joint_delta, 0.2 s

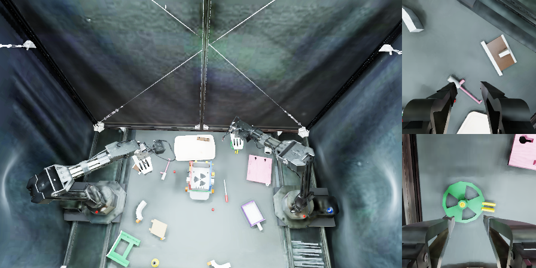R joints -47 24 4 -7 65 136, 329 -192 51, 4 -13 -99, -100 -1 -4, 39. L joints 35 -18 31 0 75 4, 147 269 169, 0 0 -100, 86 50 0, 30. Camera -212 12 1254, 44 -1 -90, 2 -100 2

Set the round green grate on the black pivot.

R483524455508551537501 L500500500500500500501
